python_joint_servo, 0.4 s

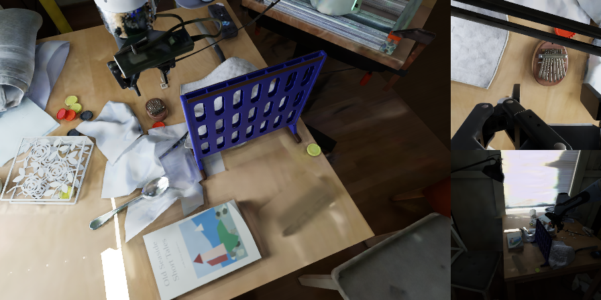R joints -13 39 -4 -95 0 135 97, 662 -201 83, 1 -5 -100, 93 -36 3, 69. Camera 899 184 535, -38 -27 -88, -57 82 0
arm.servo_j([-0.225, 0.674, -0.067, -1.654, -0.008, 2.357, 1.685])
arm.gripper.move(0.069)

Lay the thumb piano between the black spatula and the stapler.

arm.servo_j([-0.253, 0.806, -0.035, -1.520, 0.032, 2.327, 1.635])
